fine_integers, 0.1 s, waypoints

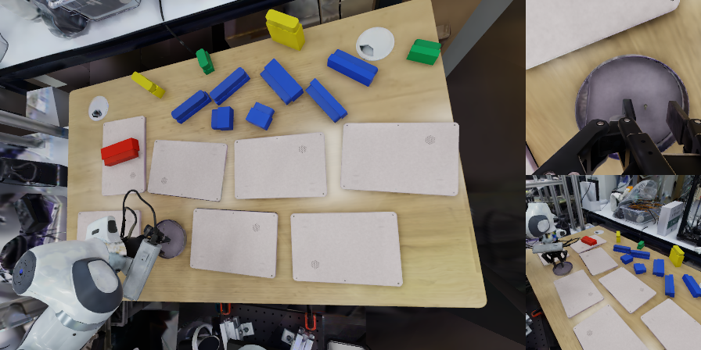R 301 290 42, -3 -4 -100, -93 37 1, 36. Camera 459 -199 700, 9 28 -95, 7 -96 -28
30086,29038,4217,17393,-25611,221,3611

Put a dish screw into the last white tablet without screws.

29806,28904,4005,17440,-25783,144,3636
